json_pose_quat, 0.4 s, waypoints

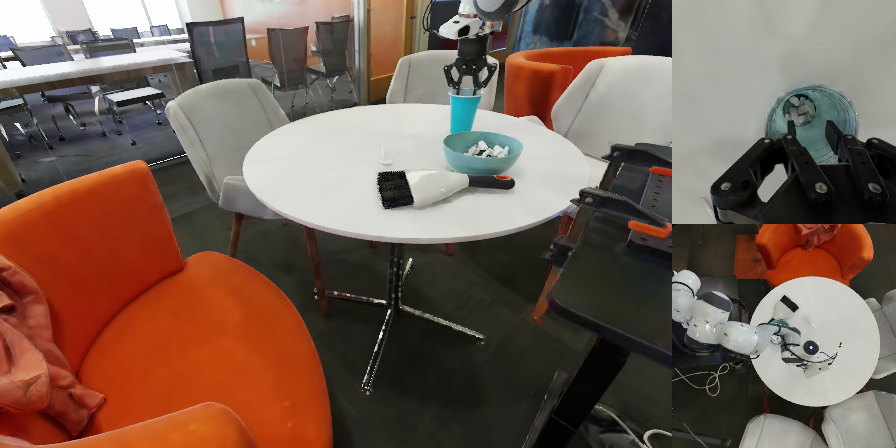R 598 -357 107, 5 -16 -99, -95 -30 0, 39. Camera 186 618 359, 59 -58 -56, -73 -68 -6
{"arm": {"position": [0.598, -0.357, 0.107], "rotation": [0.050, 0.803, -0.590, 0.065], "gripper": 0.039}}

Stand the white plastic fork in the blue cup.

{"arm": {"position": [0.598, -0.357, 0.136], "rotation": [0.051, 0.803, -0.589, 0.067]}}
